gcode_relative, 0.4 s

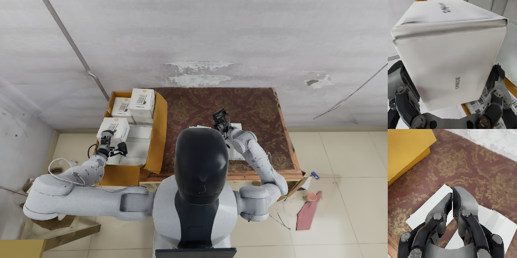R 458 -122 299, 75 52 -42, 57 -82 0, 0. L 377 465 238, 90 -6 -43, -43 2 -90, 101. Camera -110 22 1267, 47 -3 -88, -2 -100 2

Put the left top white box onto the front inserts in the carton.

T2 G91 G1 X-5.6 Y0.4 Z-13.2 A0.2 B4.8 C0.2 S60.3
